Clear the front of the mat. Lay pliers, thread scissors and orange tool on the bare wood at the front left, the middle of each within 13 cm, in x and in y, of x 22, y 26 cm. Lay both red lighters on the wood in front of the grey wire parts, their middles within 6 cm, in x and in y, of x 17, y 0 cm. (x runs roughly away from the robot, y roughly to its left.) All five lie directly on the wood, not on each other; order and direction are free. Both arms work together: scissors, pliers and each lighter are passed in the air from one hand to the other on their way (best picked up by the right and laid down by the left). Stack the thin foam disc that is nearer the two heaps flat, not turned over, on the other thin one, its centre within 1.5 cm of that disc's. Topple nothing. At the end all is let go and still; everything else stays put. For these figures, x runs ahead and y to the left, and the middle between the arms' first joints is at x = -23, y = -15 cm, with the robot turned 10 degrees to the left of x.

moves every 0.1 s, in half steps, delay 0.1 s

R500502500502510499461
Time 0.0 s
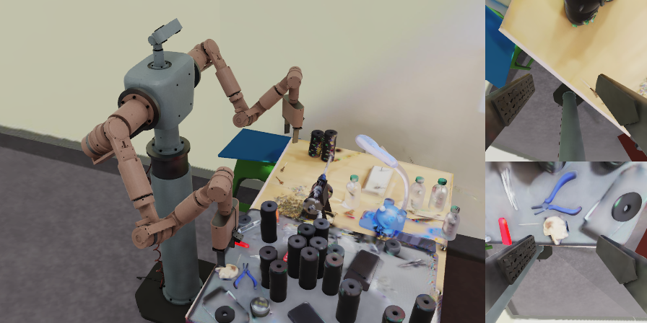C534 R491795535500600500468500405082e442761532 L562797731501600502535502406081e513763723

R497506499504520501461
R499514498513542500483
R499518496517562500495e485514499
R499524496523578504500e484516502
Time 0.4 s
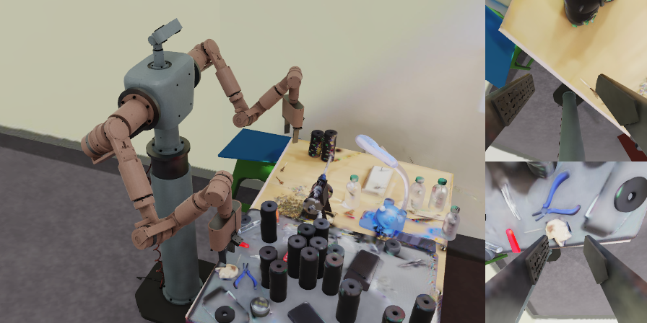C534 R492796535501600506446505416046e442763533 L562797731501600502535502406081e513763723

R500526494525586506500
R504524494527590511500
R506522494531590514500
R514522484532588518500e512500509
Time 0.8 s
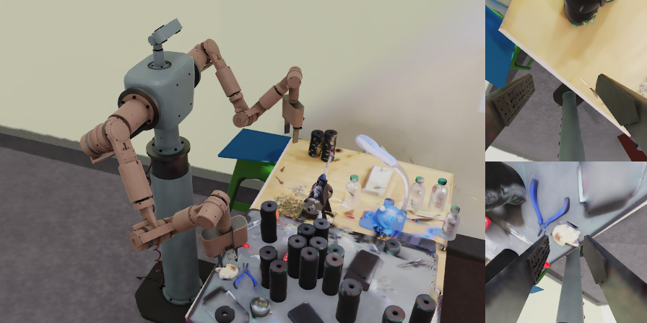C534 R493800533505597523406512468045e442765536 L562797731501600502535502406081e513763723

R521524475533590522500e517490500
R523530470527574522500
R526536472524560519500
R514524484515532512500
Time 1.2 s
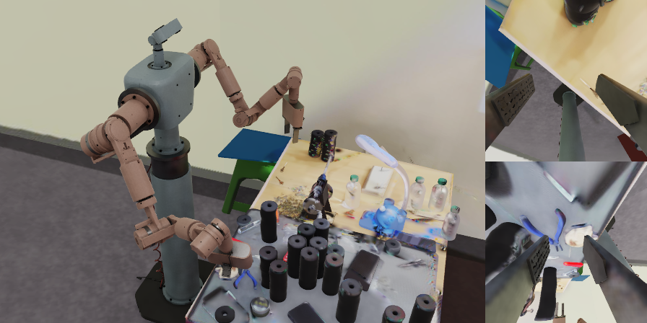C534 R498807528510592539404498529045e445764538 L562797731501600502535502406081e513763723

R502506495503508503500
hold
hold
hold
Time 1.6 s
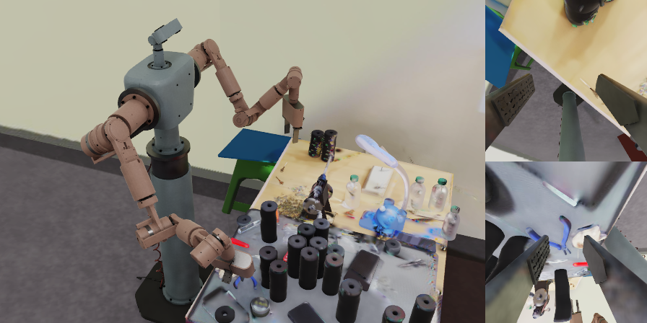C534 R500809526511591541408494538045e446763538 L562797731501600502535502406081e513763723

hold
R501516502
R502532506
R503542508
R504548511501498502500
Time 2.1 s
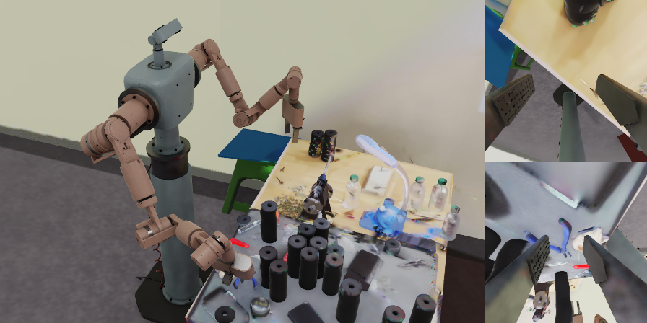C534 R500812526511591541408494539045e446764539 L562797731501600502535502406081e513763723

R502538512
R502526510
R501516508
R500512506
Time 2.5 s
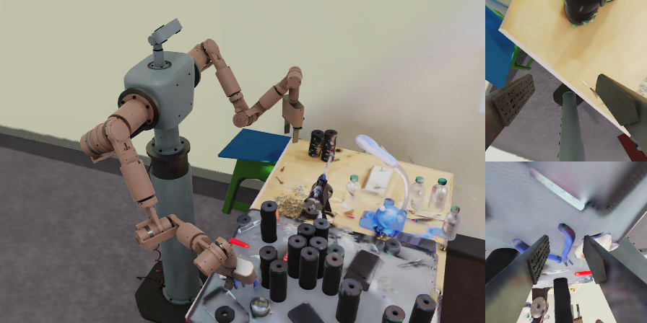C534 R501819528510590542408493538045e445766540 L562797731501600502535502406081e513763723

R499506504500500500460
R498502501500500500460
R498502501500500500480
R500502500500500500480
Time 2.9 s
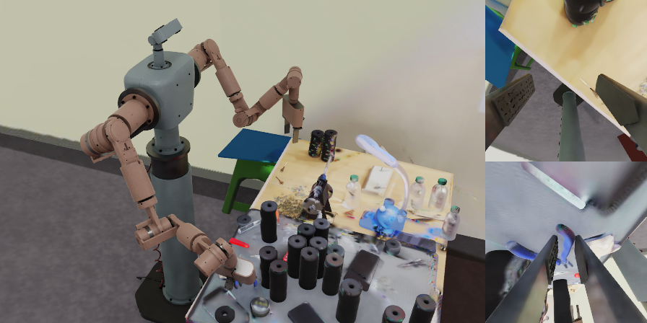C534 R501820529510590542408493538022e445767541 L562797731501600502535502406081e513763723

R500500500500500500480
hold
R499488498 L497498486498494501500
R499476496 L492494471498490501500
R496464512 L483486434494480500460
R496458529 L474482405489470500460
R494470570 L469478379486462503483
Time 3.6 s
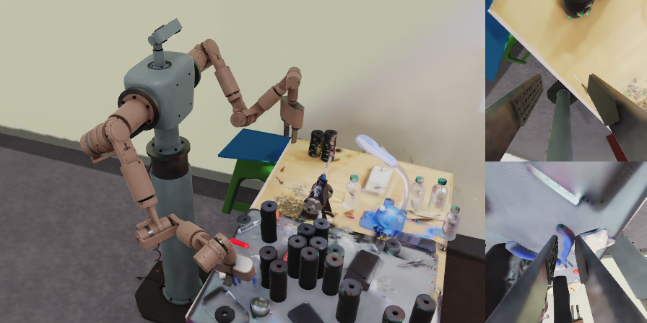C534 R500815530510591541408493538022e445767543 L559795722500600499548499412052e511762718

R492482603499502498490 L464474364484458504495
R489488627 L462474365485460505500
R486488643 L462474365486462507500
R486486650502500499490 L464474366488464507500
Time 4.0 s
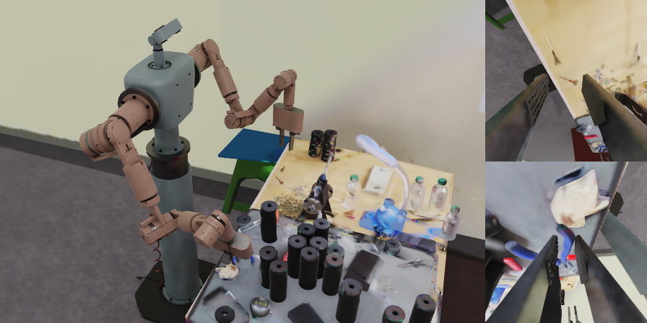C534 R498810551512591540409494540022e445773557 L553790694499599488576493435043e509760713

R487486647 L465476368488464507500
R502480640499504498490e490514591 L469478390489472506500
R516476639499506498490e494504583 L474480410491478505500
R539468631499508496490 L483484434495486504500
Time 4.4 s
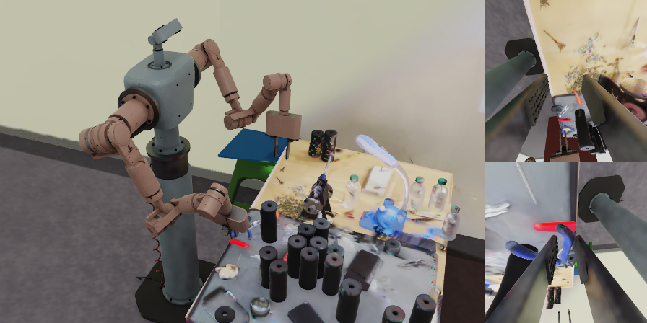C534 R497807581513591540410493543022e443777577 L546785669498598479591493458043e511758711

R559460623499512496490 L487488454498496501500
R573454620499514496490 L489488457498496501500
R576450617498514494490e530464553 L489488457
R578450614498514494490e528462541 L489488459498498501500
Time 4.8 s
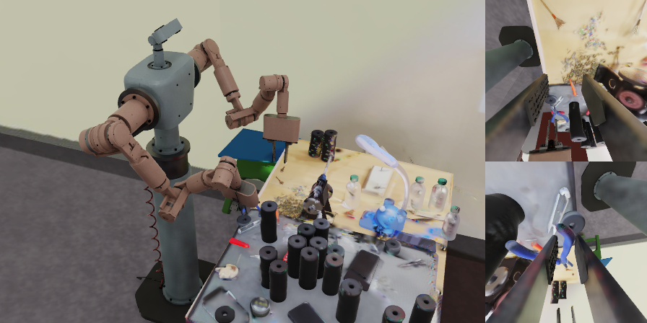C534 R509799606518591537415495553022e448772595 L543782658497597477593494464043e513754710

R577454608498512494490 L491490463
R568456599500512494490 L494492470500498500500e518484504
R557462586501510496490 L494492477e520484508
R535476555e523480487 L497496486
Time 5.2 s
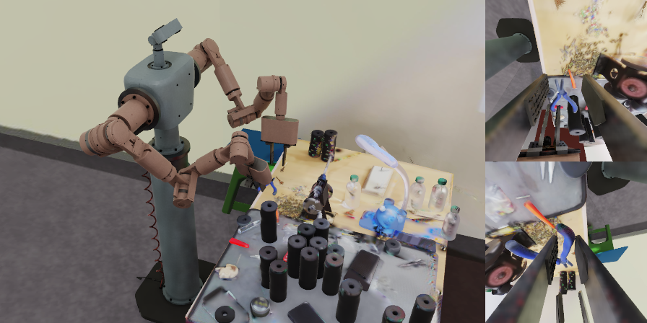C534 R524791627525591534422498562022e453764604 L540780650497597476594494466043e516751709

R520486527499502496490e517490477 L500498494
R509494507 Le516496514
Le516496514
hold
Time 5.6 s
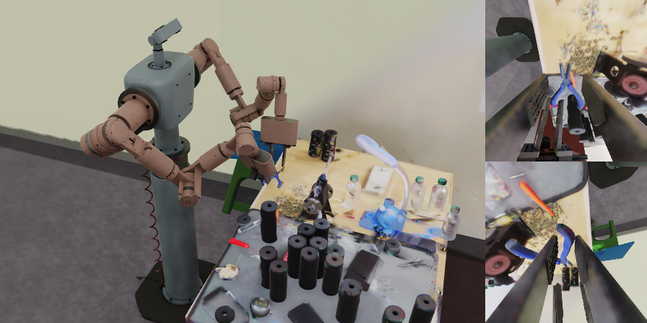C534 R528788632527591533423500564022e455761602 L540780649497597476594494466043e518750711

hold
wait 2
L500516494497500499500
L498532490494500500500
L498542488
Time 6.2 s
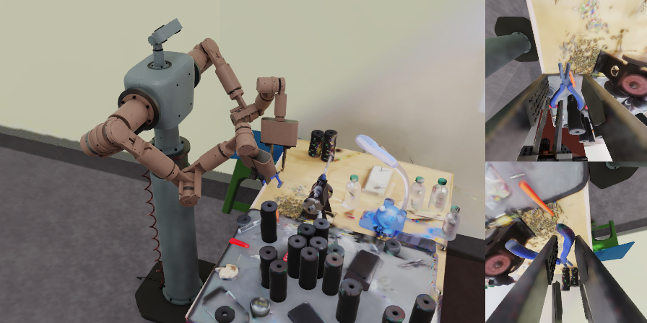C534 R528788632527591533423500564022e455761602 L540782648497597474594493466042e519751712

L498546488496500499500e507520531
L499534492e516512532
L501524502
L500510500502500499460
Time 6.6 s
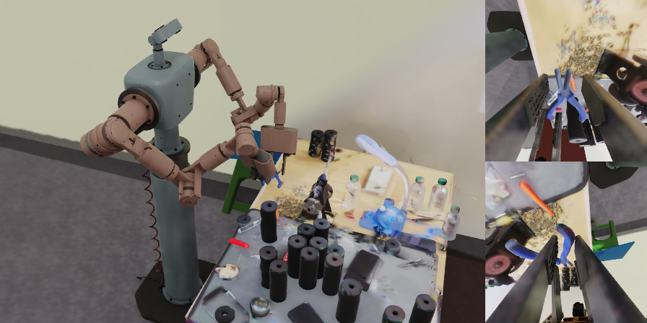C534 R528788632527591533423500564022e455761601 L540789647498596472594492466042e519755717

L500504500501500502460
L500502500500500500481e512494509
L500500500500500500482e510494509
L500500500500500500482
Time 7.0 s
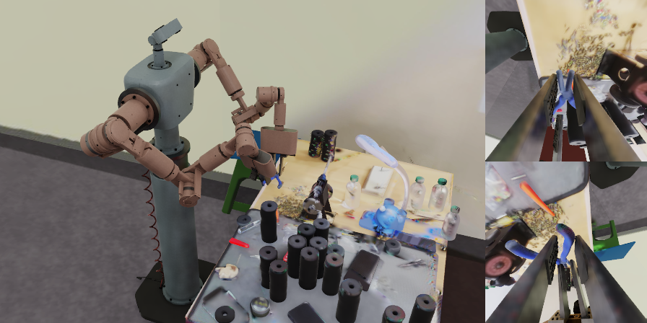C534 R528788632527591532424500565022e455762601 L540790646498596472594492466019e520755718

hold
hold
R500498500500500500518
R497494499500500500518
R489478487496494501510e519492459 L503500503
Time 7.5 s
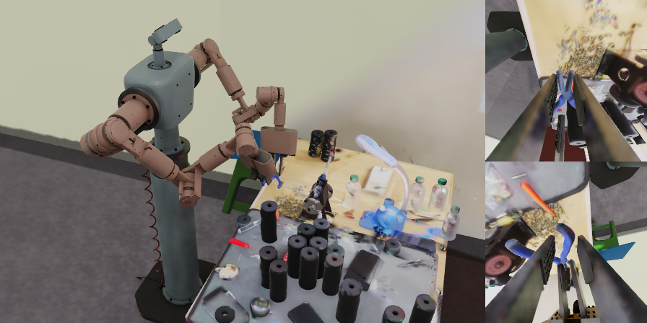C534 R529788632528591532423500564034e456761600 L540790646498596472594492466019e520755719

R481466477494488500500e528486443 L505502507
R473494461480468497500 L520512527e519500529
R466526459471452496500 L536518547503500501490e525502544
R455558452464432500500e508502416 L560530578505498502490
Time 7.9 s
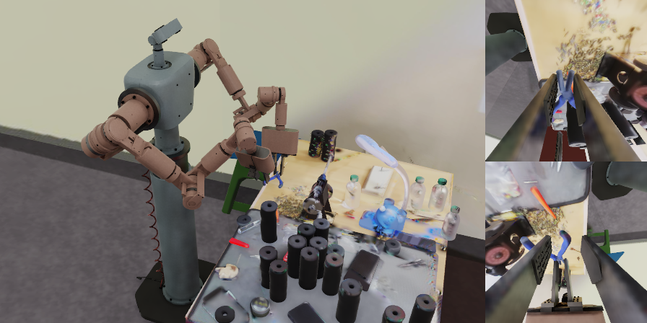C534 R525784629525592530416505553039e459760593 L541791648498596472594492465019e522755721

R451576447460418502500e505500409 L573536597505496502490
R449582442462414505540 L582542609506494504490
R447584443463414509540 L586544614504494505490
R454572451472426510520 L589542610503494503490
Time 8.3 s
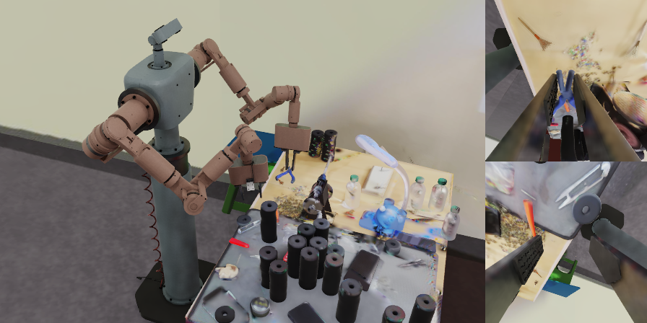C534 R513801618508599511402510485071e460760576 L557799669496597475594495466019e528756737

R462562459479436512500 L590542608505494502490e514496557
R480534475488468509500 L598544590506494504490e520480531
R494510489495494504500 L605546568506494504490
L598534541503494501490
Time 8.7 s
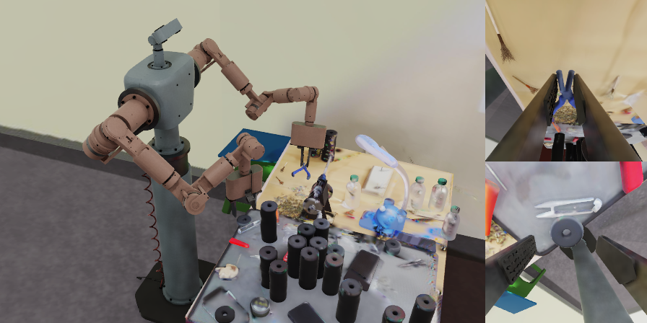C534 R506811611500600500413500450082e460760570 L577809688494597479595499468019e532753747

L583526523503494501490
L548516510
L522502501
L506498500
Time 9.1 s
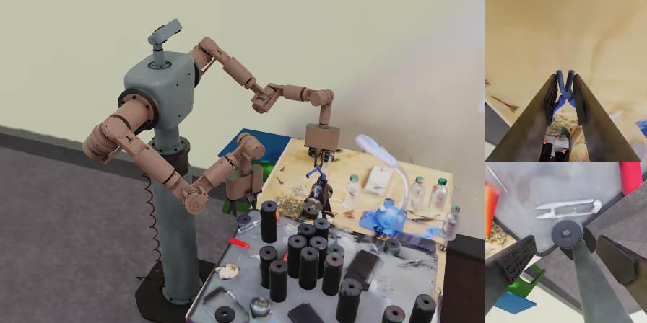C534 R507811611500600500413499450082e460759570 L591814694494598480596500471019e537744746

hold
hold
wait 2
R500516500 L500516500
R499532498 L500534500
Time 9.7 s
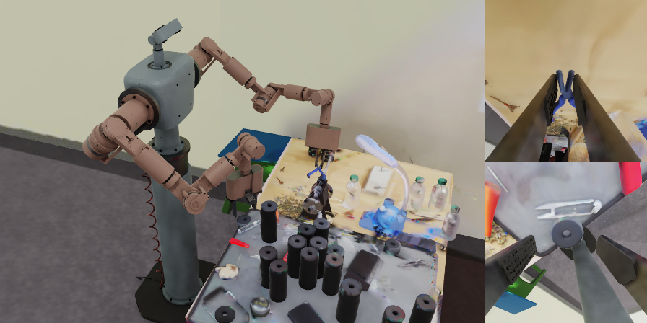C534 R507811611500600500413500450082e460760570 L592814694494598480596500471019e537744746

R497544497 L500544500
R497550497 L497546499
R496542499 L498532501
R497530499 L498520501
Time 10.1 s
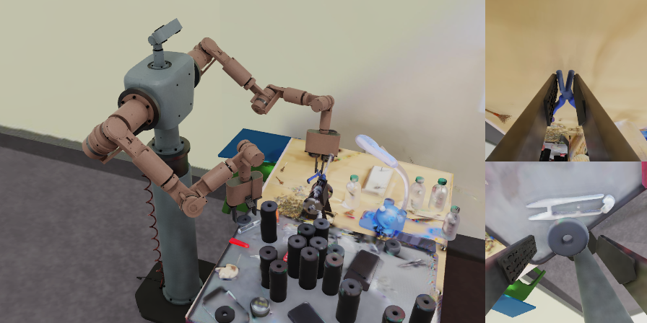C534 R507819611500600500413500450082e457762570 L592822693494598479596500471019e536745745

R499518498 L498508501500500500514
R500514500 L500502500500500500511
R498508501500500500460
R498502501500500500460
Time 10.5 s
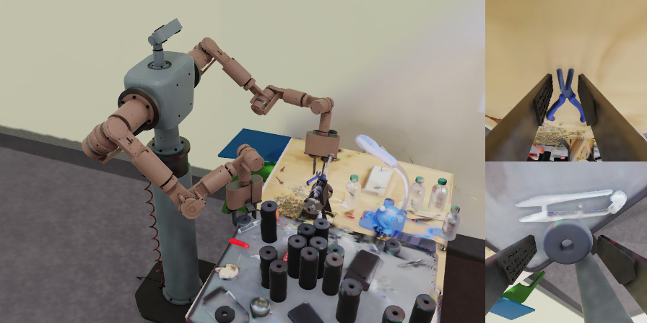C534 R506823611500600500413500450071e456764569 L591823693494598479596500471031e536746745

R500500500500500500471
R500500500500500500476
R500500500500500500476
R500500500500500500476
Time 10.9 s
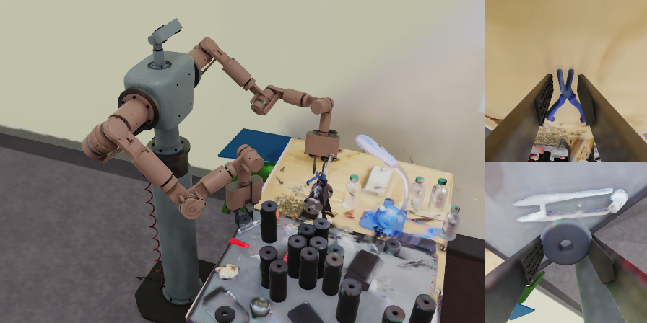C534 R506823611499600500413499450055e456764569 L591823693493598479596500471031e536746745

R499488498 L500488500
R499474498 L500474500
R494468477 L490456502
R486464456 L480442503
R474474418 L458442502
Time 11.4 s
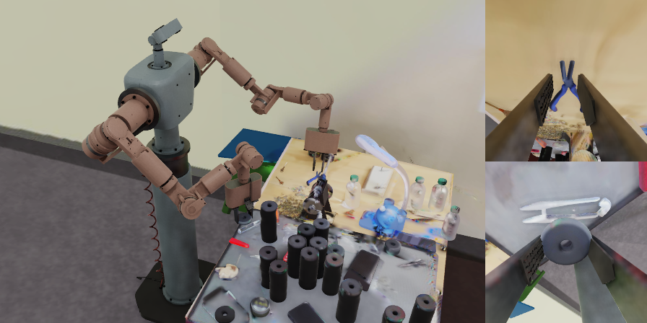C534 R505818608500600500414500449055e456763566 L590817693494598480596500470031e536746746

R467482391 L438442499
R459486368 L423438498
R454486361 L415432499
R456486356 L418436498e474532482
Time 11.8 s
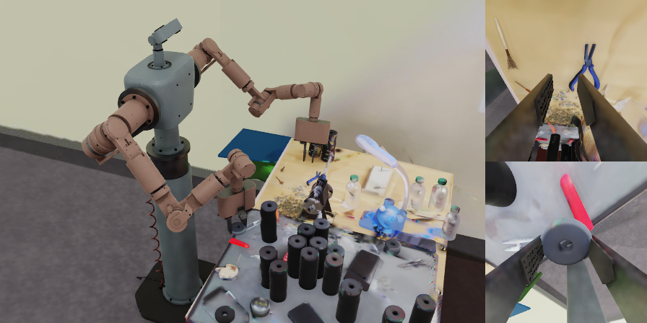C534 R498814586500600500414500449055e449764549 L577803693494598480596500471031e533752749

R462486359 L424444496e476526470
R474490356 L453466494
R486496354 L483486495
R497498350 L496496499
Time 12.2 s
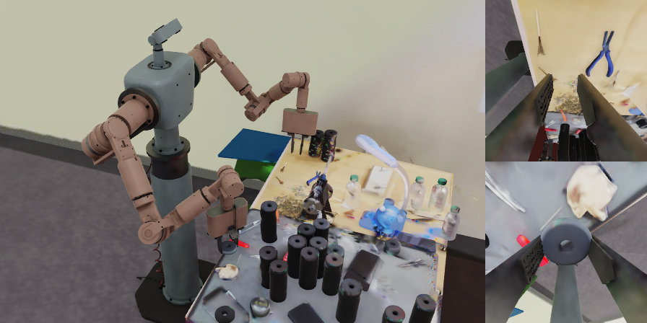C534 R491811557500600500414500449055e437760528 L564793692494598480595500470031e530756746

R503500350
R506500353
R507500355
R505500379
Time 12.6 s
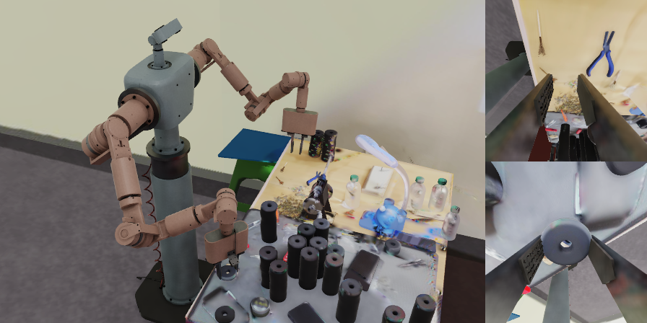C534 R492812528499600500414499448055e429753515 L564793692494598480595500470031e530756745

R504498405
R505498443
R503498473
R501500491
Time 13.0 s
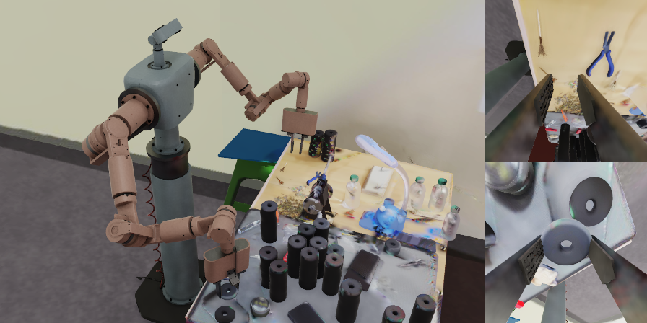C534 R493812511499600499413499450055e426748510 L564793692494598480595500470031e530756745

hold
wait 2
R497498474
R492498448
R488514432
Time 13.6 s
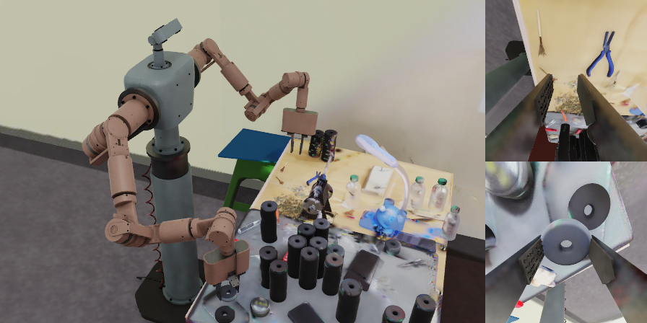C534 R492812507499600500414499449055e426748509 L564793692494598480595500470031e530756745

R486530426
R491528457
R496524484
R499518498
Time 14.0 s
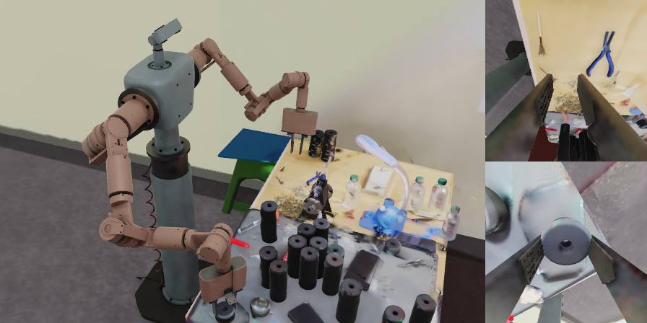C534 R491817495499600499413499450055e423746507 L564793692494598480595500470030e530756745

R498514501
R500508500502498499518
R501504502502498499518
R500500500500500500509
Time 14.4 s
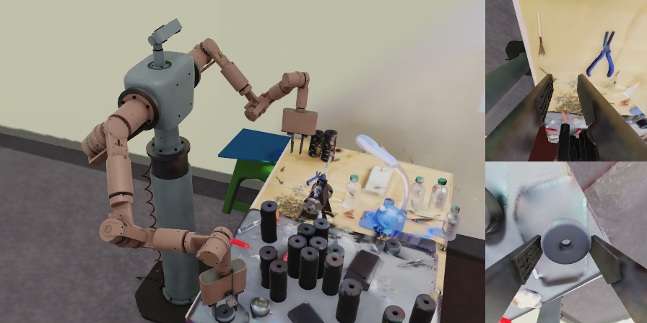C534 R491819495500600500414499449068e423747508 L564793692494598480595500470030e530756745

hold
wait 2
R500488500
R500474500
R502464518499500498500
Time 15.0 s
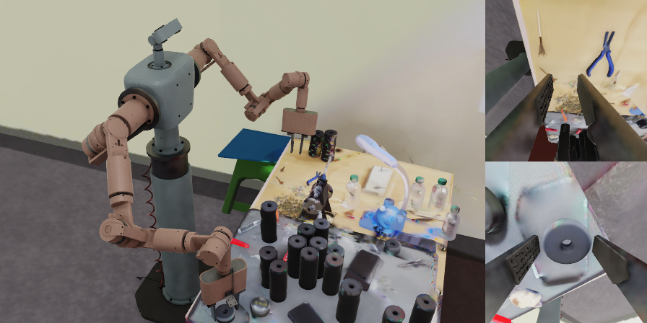C534 R491819495500600500414500449072e423747508 L564793692494598480595500470030e530756745

R506458534
R510470569500500494510
R514484597498500490510
R513492625498498490500
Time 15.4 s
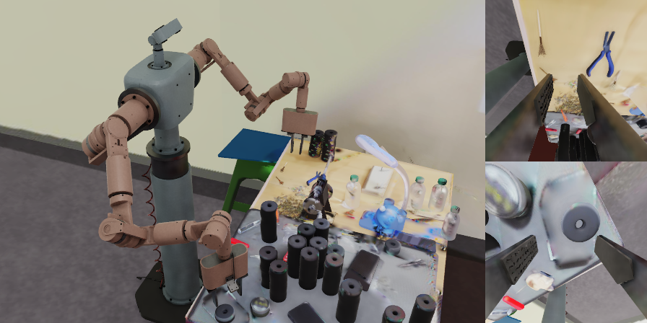C534 R493810505504600499413503451080e423747508 L564793692494598480595500470030e530756745

R514492638500498489500
R518490643500496489500
R519490640500496489500
R532492623499500492500
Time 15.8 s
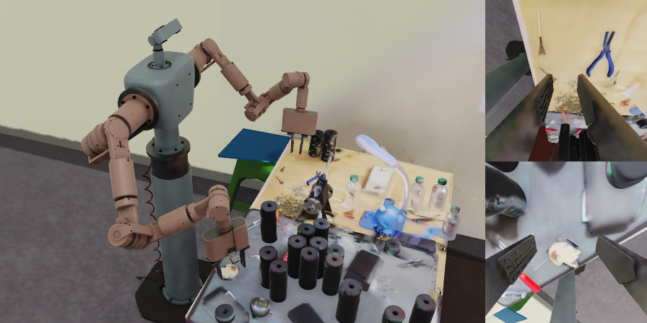C534 R496808534512599499414510451081e427754515 L564793692494598480595500470030e530756745

R541496602499506496500
R560500576499510498500
R574504558498514501500
R583504547499518503500
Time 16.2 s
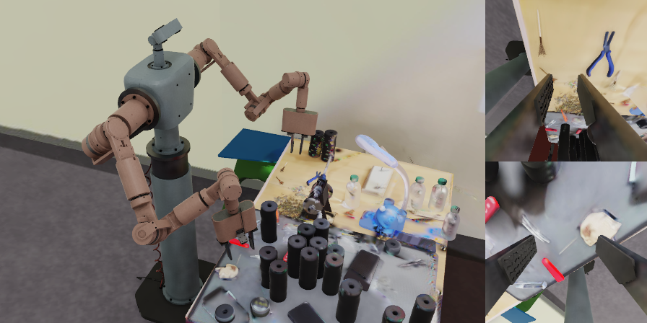C534 R506808552513599497411511456081e439759528 L564793692494598480595500470030e530756745

R587506541499518504500
R590506542498520505500
R590504544497520503500
R588504543497518503500
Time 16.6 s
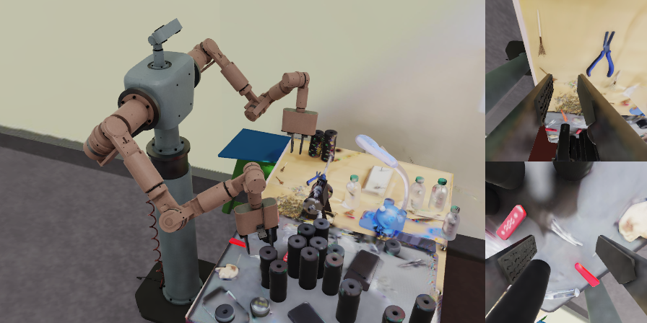C534 R521810559509599494405507468081e453755540 L564793692494598480595500470030e530756745

R587504541497518503500
R572502535499516503500
R558500530499512503500
R537498521498508501500
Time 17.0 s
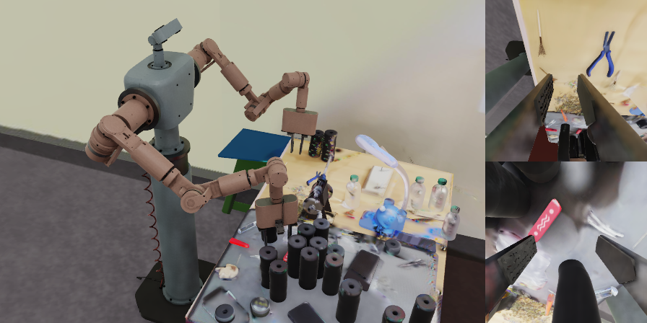C534 R538812567505599491402503482081e467745556 L564793692494598480595500470030e530756745

R520496514
R508498505
hold
hold
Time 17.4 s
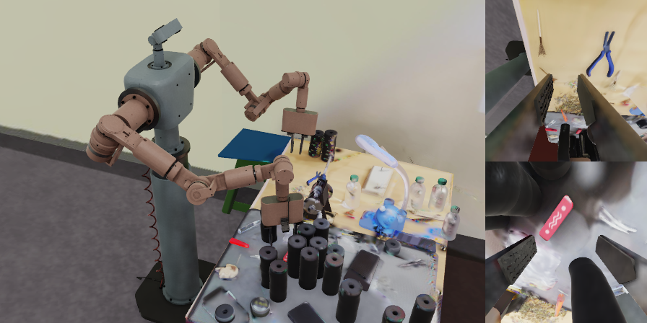C534 R542812569505599490401503485081e471741561 L564793692494598480595500470030e530756745

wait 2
R508510497496500499500
R513520495491502499500
R515524495489500500500
R515528495489500500500
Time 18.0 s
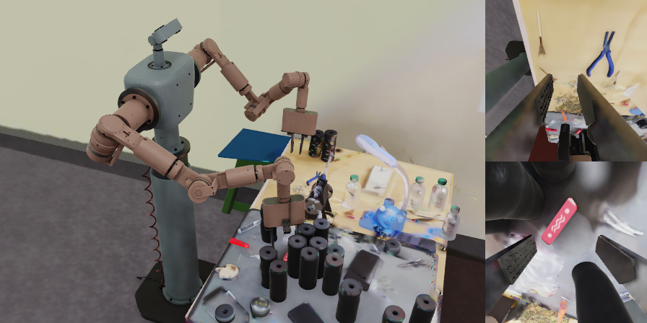C534 R544814568505599486401503486081e471740563 L564793692494598480595500470030e530756745

R509526497
R503524497
R499518498
R499510498
